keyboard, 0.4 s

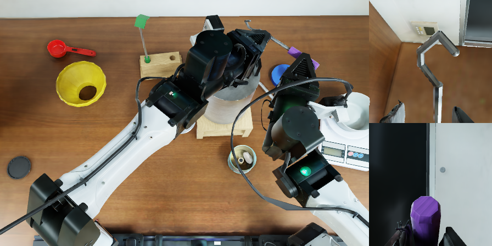R 225 529 319, 34 -2 94, 0 100 2, 15. L 149 529 369, 71 24 66, 16 -97 17, 35. Camera 898, -1 94 35, 100 1 0

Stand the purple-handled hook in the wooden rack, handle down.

R> x15 L> d5 f2 w5 x1
